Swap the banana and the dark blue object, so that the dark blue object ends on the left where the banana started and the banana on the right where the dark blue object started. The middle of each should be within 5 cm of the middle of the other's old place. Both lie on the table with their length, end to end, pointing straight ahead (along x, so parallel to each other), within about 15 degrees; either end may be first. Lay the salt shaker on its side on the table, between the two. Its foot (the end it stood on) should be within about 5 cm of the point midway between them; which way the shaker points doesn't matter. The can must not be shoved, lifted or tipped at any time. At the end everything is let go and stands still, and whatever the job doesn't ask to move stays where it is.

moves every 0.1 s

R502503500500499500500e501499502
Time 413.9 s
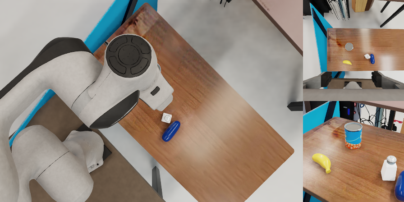C587 R494665273501600501571500429079e408594190

R506511501498496499500e504496507
R512525503496492497500e509492515
R518543503494486495500e517487526
R523562502490479494500e525482537
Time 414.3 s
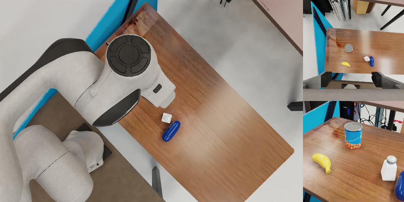C587 R496670275504600500576497435079e410593193

R525577500488474495500e533479547
R522587499487469496500e541479554
R516593498487464498500e548481558
R506597496488460500500e554484559
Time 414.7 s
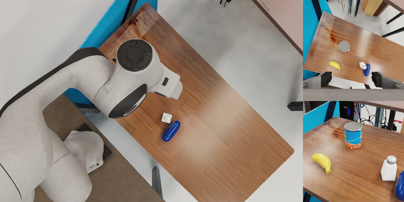C587 R502693275511599493591487461079e419588205

R495597495490457502500e558489558
R483594494492456505500e560494556
R472589493495456507500e561499552
R462580494498458509500e560504546
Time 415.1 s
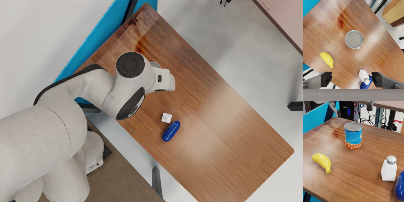C587 R497719273512599491599489504079e434586220

R456570494501461510500e558508540
R454558495503465511500e554510534
R456547496504470510500e547511528
R462535497504476509500e538511522
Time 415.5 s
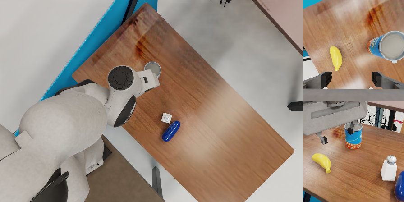C587 R484735272505600497593497537079e448588229

R472524498503483507500e528508515
R484514498502489504500e519506509
R493508498501494502500
R497505498501496502500
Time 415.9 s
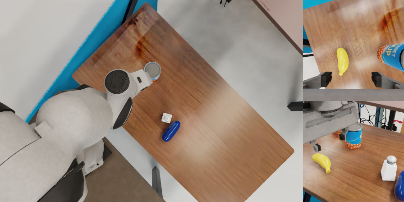C587 R479739272501600499589499546079e452589232

R497504498
R497504497
R497504497
R497504498
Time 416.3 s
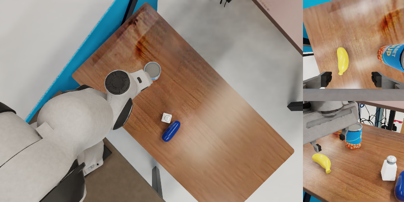C587 R479739272501600500588499548079e453589232

R497504498
R497503500
R499502500
hold
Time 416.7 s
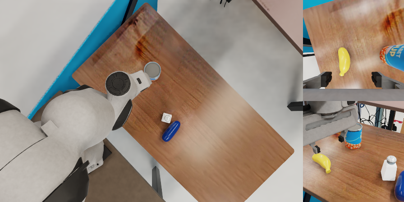C587 R478740272499600500588501548079e454590232

hold
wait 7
R492500500500502499500
R482501500500503499500
R475508500500504499500
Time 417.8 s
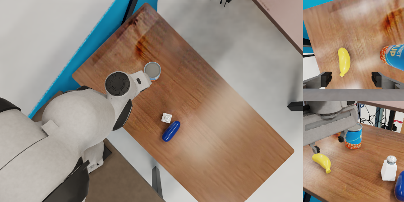C587 R477740272500600500588500547079e454590233

R469515499500504500500
R475527498500504500500
R481538498e509532577
R487542498e508538583
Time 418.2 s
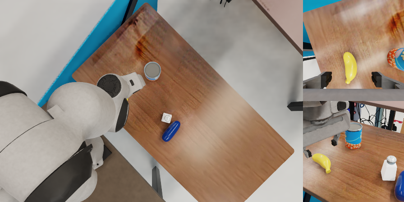C587 R471744272500600503590499544079e455593241

R493543498497500500500e505541583
R499533499496500500495
R501522501497499500495
R501511502499500500493
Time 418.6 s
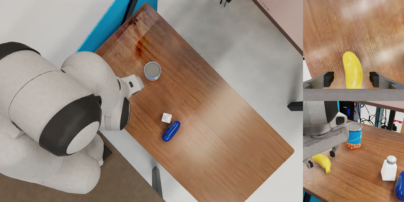C587 R471753271501600500590500544070e456601258

R499503502500500501493
R497500502500500501495
R495499502500500501493
R496500502500501501493
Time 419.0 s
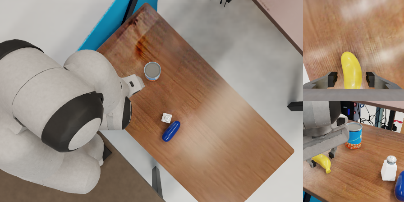C587 R471754271500600500590500544056e457602259

R498500501500501500493
R498500500500501500493
R499500500500500500493
R498500500500500500493
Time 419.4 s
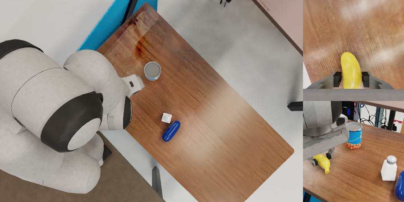C587 R470753271500600500590500543039e457602259

R499500500500500500493
R499500500500500500493
R499500500500500500493
R500500500500500500495
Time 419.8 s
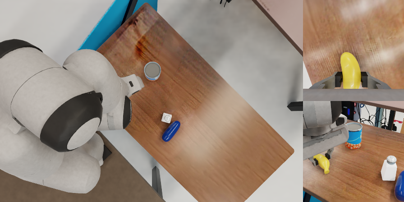C587 R470753272500600500590500544034e456602259

R500500500500500500495
R500493500500500500506
R500485500
R500472500
R501459500
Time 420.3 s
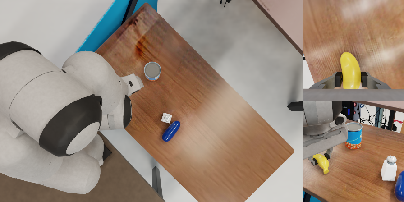C587 R470752272499600499590501544034e457600255

R502455501
R503453498e483462414
R505463492
R505475487
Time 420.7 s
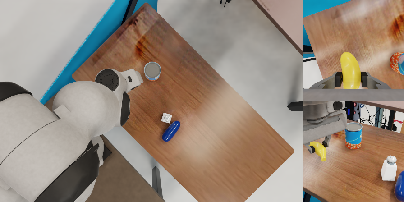C587 R470743275499600502590500543034e457592238

R503486486
R502492488
R501495490
R502495491
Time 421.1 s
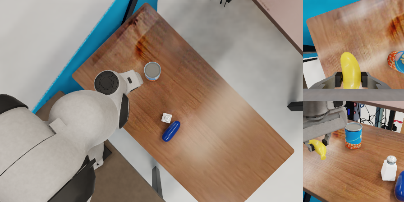C587 R469741274499600502590500543034e456590233

R503495491
R503495491
R504495493
R502497494e489497501
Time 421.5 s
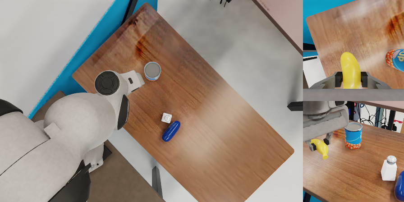C587 R471740273500600501590500543034e455590232

R498499495e492499503
R493502495
R491504495
R491504495
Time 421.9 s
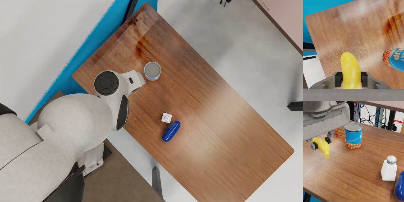C587 R472739273502600501590498544034e453589231

R492504495
R493504496e501501506
R494503497e501501506
R495503498
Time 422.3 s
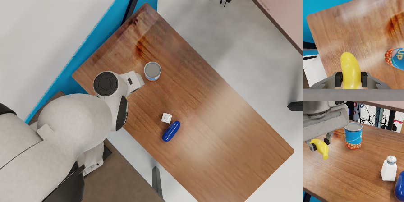C587 R471739272501600501590499544034e453589231

R497502499
R498502499
R499502500e502501505
Re502501505
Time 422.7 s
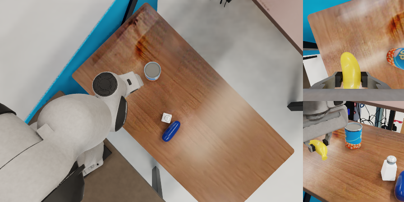C587 R470740271501600500590499544034e453589231

hold
R501501502
R501501503
R502500503e501501505
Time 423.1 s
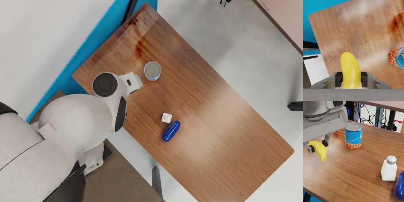C587 R469740271500600500590500544034e453589231

R503499504e500501505
R504498504e498500504
R505498505e497500504
R505497505e497500504
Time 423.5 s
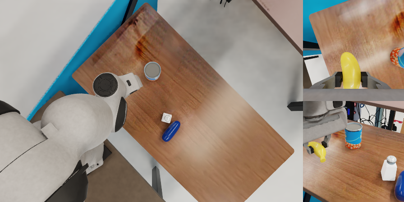C587 R469740270499600499590501544034e454589232

R505497505e496500504
R504497505e496500504
R504497506e496500504
R504497506e496500504
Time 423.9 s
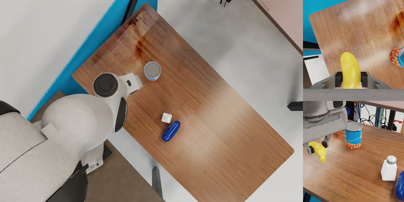C587 R469740270499600499590501543034e454589231

R514496504501502499500
R524495502501504499500
R538492499501508499500
R548490495500511499500
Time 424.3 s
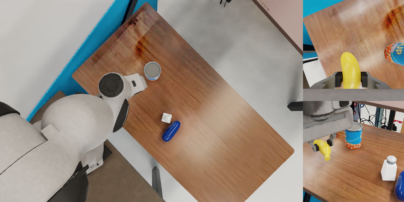C587 R475740271499600501593501536034e454589231

R547490493499511499500
R547487492499512498500
R548485493498514498500
R545484494498514498500
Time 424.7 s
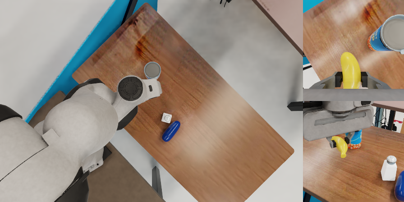C587 R488738269498600502598501521034e454589229

R547481496498514498500
R549479497498515498500
R547479496498514498500
R548478495499516499500
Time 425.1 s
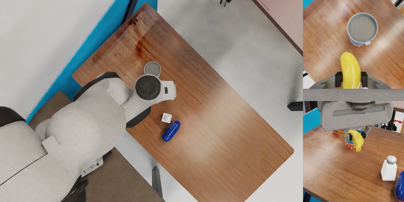C587 R500734269499600501600501506034e454589228

R548477495499518499500
R544478496499518499500
R545481491499518499500
R545484487499518499500
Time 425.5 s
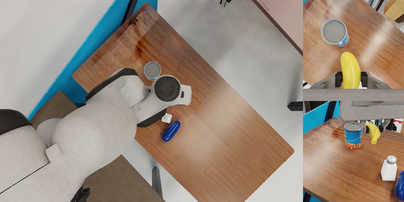C587 R513729268500600502599500487034e456589226

R542488484499517500500
R542494479499517500500
R542500475499517501500
R540504476499516501500
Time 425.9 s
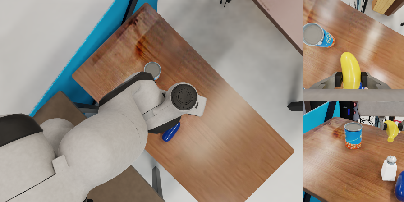C587 R525726262502600501595499469034e458589224

R539509473499516502500
R539512472499517502500
R536512472499516502500
R536516472499516501500
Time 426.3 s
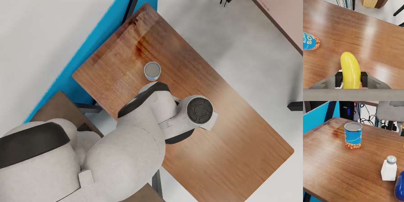C587 R535729253501600501588500452034e465592221

R537518471499516501500
R535519474499516501500
R535525477500515500500
R535531480500515500500
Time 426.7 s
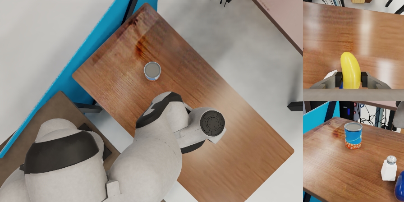C587 R543734245500600501578501437034e474596218

R533534483499514499500
R528536490499510499500
R523533497499506499500
R518529502
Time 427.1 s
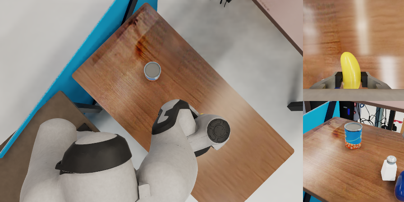C587 R549744241499600502569502428034e484602216

R516522503
R515517502498500499500
R513510500
R512508500
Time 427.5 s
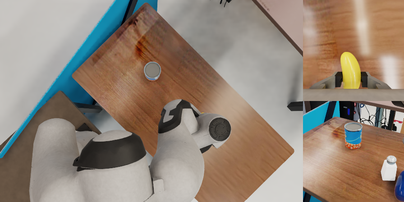C587 R551749242498600502568503427034e489606216

R510507501498499498500
R510508501498499498500
R509509502498498498500
R509510501498498498500
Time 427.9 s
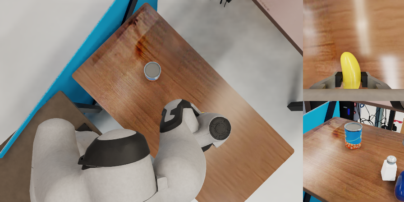C587 R551751242498600502568503427034e491608217

R509508501498498498500
R509505500498499498500
R509502499498499497500
R509500499498498497500
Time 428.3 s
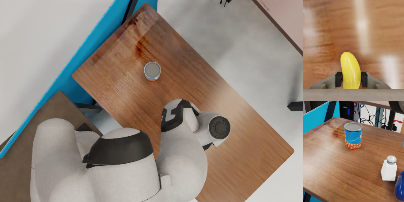C587 R551753243498600503568503426034e492609217

R508500499498498497500
R508500499498498498500
R506500499498499498533
R505500500498499499533
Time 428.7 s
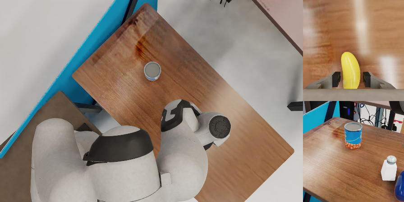C587 R553753242500600501569501427054e492609218

R502501500499499500522
hold
hold
hold
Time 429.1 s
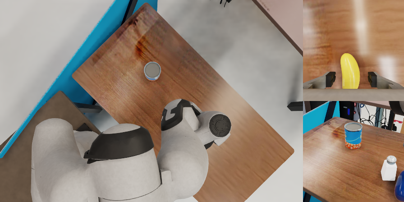C587 R553753243501600500569500428064e493610219

hold
hold
hold
hold
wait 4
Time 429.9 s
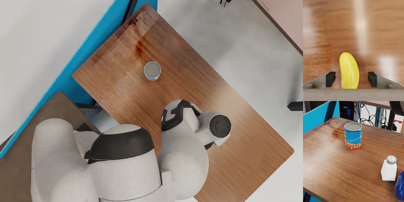C587 R553753242500600500569500427064e493610219

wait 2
R500487501
R500476501
R496455498501498501515
R490436495502496501515
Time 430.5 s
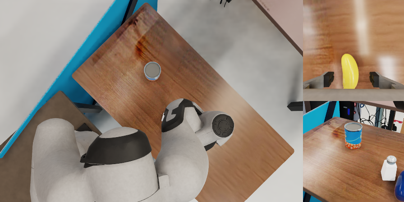C587 R554749243499600501570501429074e490607217

R473433487503495502508
R454437480503495502500
R440457475503495502500
R434476474502496502500
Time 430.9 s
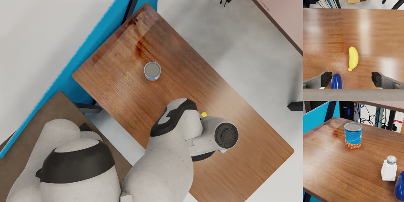C587 R547733238497600504574505433079e476597214

R434489475502496502500
R448495481502498502500
R455499484502498500500
R461501485502498500500
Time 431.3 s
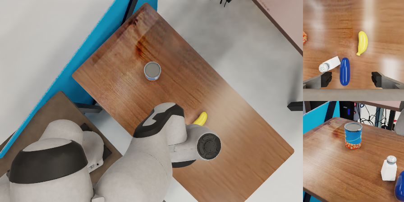C587 R533733233492600505577509437079e467592214

R463502486
R466502487501499499500
R471501488
R478498491
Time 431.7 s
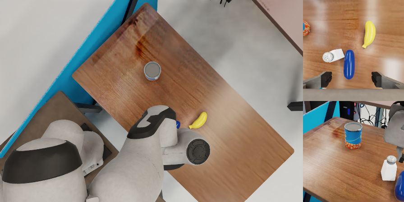C587 R526735230491599506578511439079e465591214

R482498492501500498500
R484498493
R484498493
R484499493
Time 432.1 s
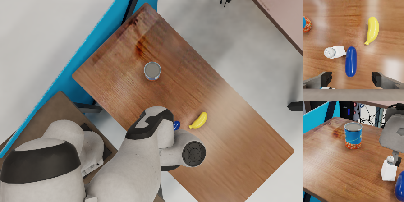C587 R523736229490599506579512440079e464591214

R484499493
R484500493
R486499493
R488498494
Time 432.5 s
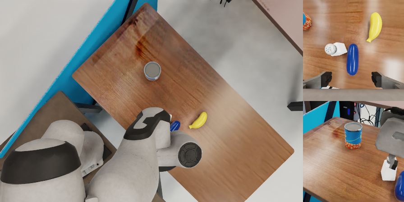C587 R520737228490599506579512440079e464591214

R491496495
R492496495
R493495496
R493495496
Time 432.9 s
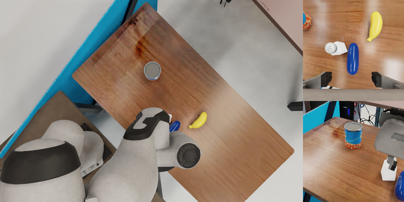C587 R520737227491599507579512440079e464591214

R493495496
R495496497
R497497499
hold
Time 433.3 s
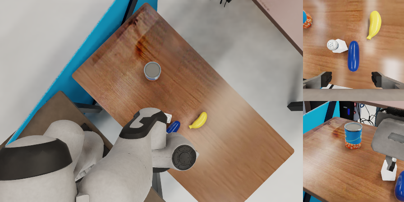C587 R518736226492599506579510439079e461590215

hold
R501501502
R501502502
R501502502
R501502502
R501502502
R501502502
R501502501
R501502501
R501502501
R501502500
R503512502
R505522503
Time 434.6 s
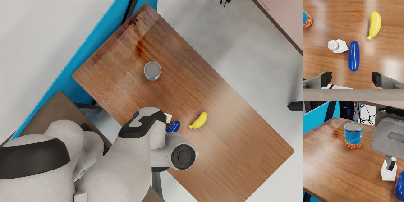C587 R518736227493600506579509439079e462590215

R507536505
R507548505
R507543505
R505539504
